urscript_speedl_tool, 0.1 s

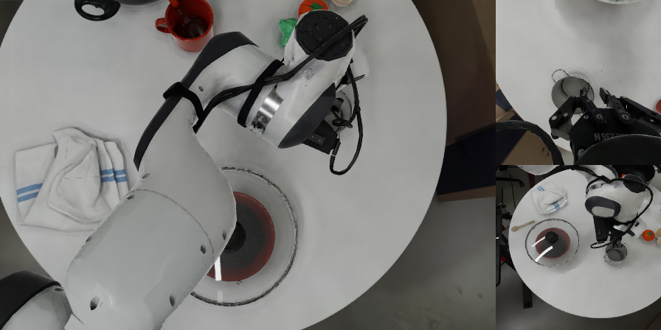R 109 920 223, 3 100 -2, -92 4 39, 34. Camera 979, 1 99 12, 100 -1 0

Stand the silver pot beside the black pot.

speedl(in_tool([0.000, 0.000, 0.000, 0.00, 0.00, 0.00]), a=5)
rq_move(152)
